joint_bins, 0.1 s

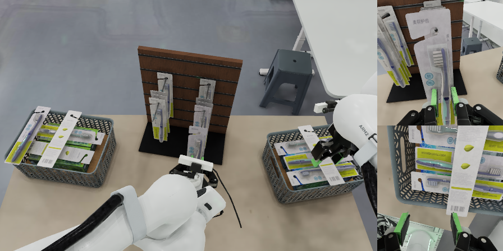R joints 0 3 -6 -103 7 99 -16, 546 -430 221, -7 12 -99, 19 -97 -13, 61. L joints -33 8 -13 -117 105 144 -119, 556 -53 210, 91 -18 -36, -19 -98 0, 21. Camera 146 5 956, 59 -4 -81, -2 -100 3

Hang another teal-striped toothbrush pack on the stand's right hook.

128 131 127 129 121 130 130 194 128 130 128 131 126 129 131 0
